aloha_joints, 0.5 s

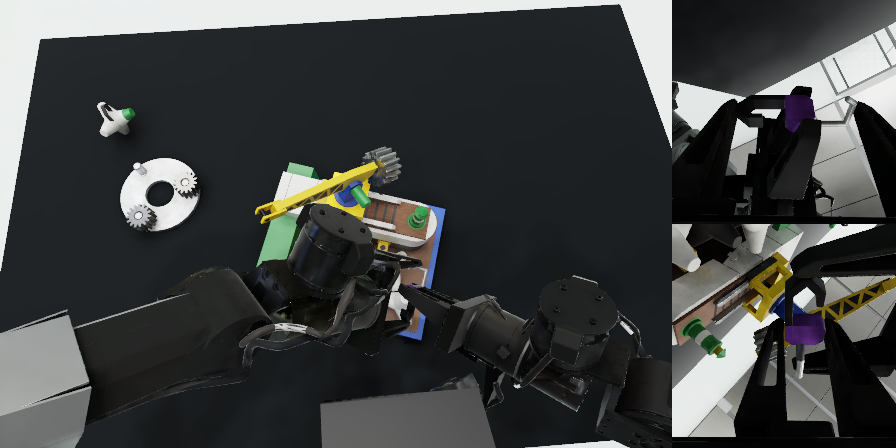R joints 53 79 -33 -38 -9 -142, 296 -58 175, 56 69 -46, -17 64 75, 22. L joints -58 100 -82 15 -3 -111, 294 -50 177, 12 -73 -67, 87 -24 42, 70. Camera 230 41 677, 30 -2 -95, -7 -100 0
[-1.007, 1.749, -1.434, 0.254, -0.059, -1.942, 0.74, 0.923, 1.376, -0.579, -0.661, -0.161, -2.484, 0.23]

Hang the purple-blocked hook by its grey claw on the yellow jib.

[-1.001, 1.743, -1.449, 0.243, -0.051, -1.940, 0.87, 0.923, 1.376, -0.579, -0.661, -0.158, -2.483, 0.00]
